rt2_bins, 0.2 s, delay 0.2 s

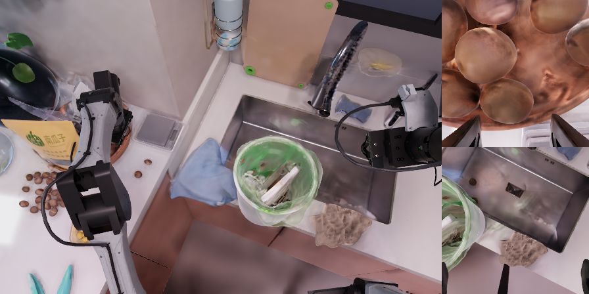R 283 -295 315, 45 -1 -89, 2 -100 2, 98. L 526 342 68, 22 24 -95, 92 -38 12, 51. Camera 54 56 842, 45 -3 -89, -10 -99 -2

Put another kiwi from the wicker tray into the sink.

0 128 128 128 128 128 128 0 129 129 123 128 128 128 122
